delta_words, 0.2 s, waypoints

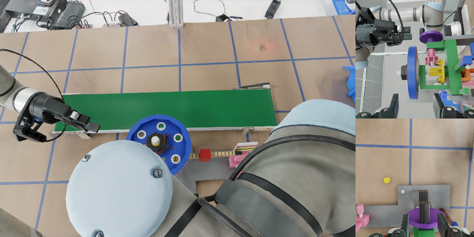R -52 480 22, 0 100 0, -100 0 -7, 40. L -243 518 219, 92 -10 -38, 11 99 1, 48. Camera 807, -4 91 41, 100 5 0

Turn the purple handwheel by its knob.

R left 5 away 2 tipaway 0 open 1 L left 1 up 1 tipaway 0 close 1
